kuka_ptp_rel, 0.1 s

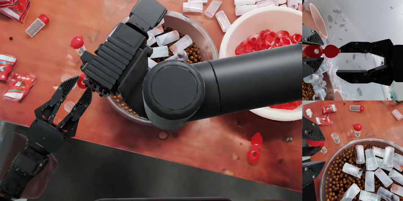R joints -78 -17 92 -118 -158 -44 -73, 375 122 211, 22 28 -93, -48 -80 -35, 42. L joints 26 27 -6 -93 1 -45 -12, 374 174 177, 82 -56 15, -48 -80 -35, 27. Camera 149 -2 864, 27 4 -96, 2 -100 -3

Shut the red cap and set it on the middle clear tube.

R: PTP_REL {A1 0.46, A2 1.40, A3 0.85, A4 0.22, A5 0.75, A6 -1.44, A7 0.18}
R: GRIP(43.8)
L: GRIP(20.4)
